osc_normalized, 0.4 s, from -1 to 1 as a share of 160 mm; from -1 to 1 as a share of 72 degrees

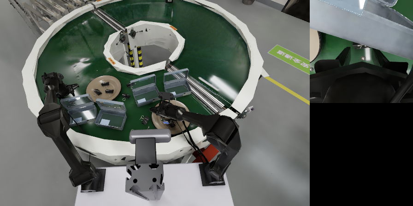R 318 -86 59, 42 -5 -91, 24 97 6, 39. L 467 491 66, 22 13 -97, -53 85 -1, 39. Camera -128 -18 877, 54 -2 -84, -6 -100 -2

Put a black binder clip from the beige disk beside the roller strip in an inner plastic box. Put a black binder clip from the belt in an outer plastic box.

[0.017, -0.004, -0.035, -0.011, 0.004, -0.003, 0.12, 0.003, -0.002, -0.059, -0.005, 0.011, 0.000, 0.11]
